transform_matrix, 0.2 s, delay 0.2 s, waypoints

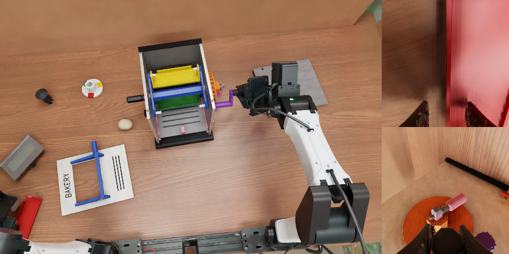R 423 -184 191, 56 45 -70, -77 -5 -64, 18. L 103 559 21, -1 -1 -100, -28 -96 1, 31. Camera 54 -9 947, 34 -2 -94, -9 -100 -1
right matrix: 0.323 -0.766 0.556 0.423 -0.891 -0.048 0.451 -0.184 -0.319 -0.641 -0.698 0.191; gripper: 0.018
left matrix: 0.959 -0.283 -0.008 0.103 -0.283 -0.959 -0.009 0.559 -0.005 0.010 -1.000 0.021; gripper: 0.031

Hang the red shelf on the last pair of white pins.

right matrix: 0.283 -0.791 0.543 0.414 -0.908 -0.039 0.417 -0.192 -0.308 -0.611 -0.729 0.182; gripper: 0.012
left matrix: 0.957 -0.290 -0.008 0.104 -0.290 -0.957 0.000 0.558 -0.007 0.003 -1.000 0.021; gripper: 0.026
